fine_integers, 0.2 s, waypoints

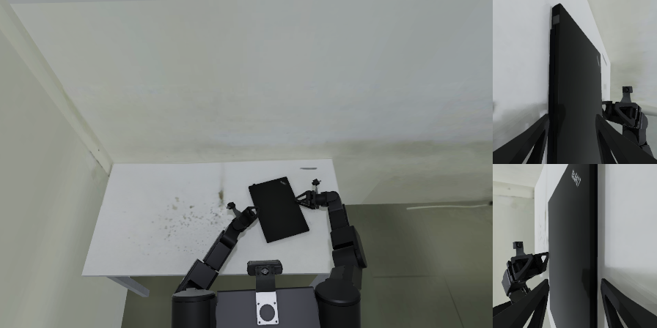R 534 -216 34, 17 90 -39, 10 -41 -90, 54. L 484 1 42, 69 -60 -41, 11 -47 88, 50. Camera -99 44 1322, 56 -1 -83, -3 -100 -1
53373,-21642,3401,-19835,40,-2360,5380,48446,96,4244,19846,5823,7189,4962

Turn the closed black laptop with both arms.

53373,-21642,3401,-20066,-36,-2407,5450,48419,-704,3444,19957,5870,7085,4974
